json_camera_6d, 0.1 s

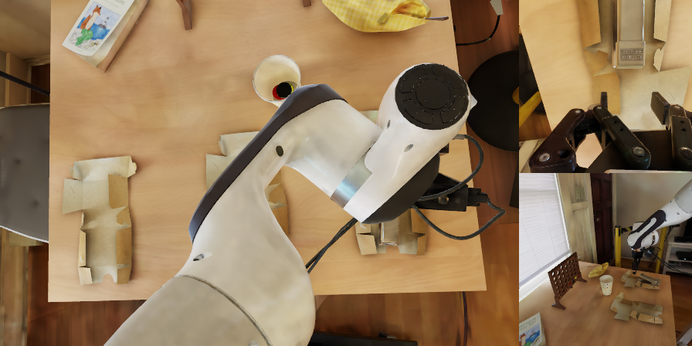R 232 -33 744, 20 12 97, -98 -3 20, 56. Camera 848, -24 -12 -96
{"arm": {"position": [0.232, -0.033, 0.744], "rotation": [-0.050, 0.992, -0.112, -0.979, -0.027, 0.204], "gripper": 0.056}}

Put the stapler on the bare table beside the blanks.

{"arm": {"position": [0.224, 0.001, 0.738], "rotation": [-0.059, 0.991, -0.117, -0.975, -0.032, 0.219], "gripper": 0.056}}
